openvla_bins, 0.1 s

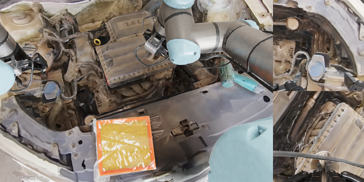R 74 -156 763, -11 25 96, -79 -61 7, 10. L -389 -46 724, 2 47 88, -91 37 -17, 86. Camera 761, 0 -52 -86

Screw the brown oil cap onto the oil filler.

111 116 136 130 124 111 0 128 128 128 128 128 128 251
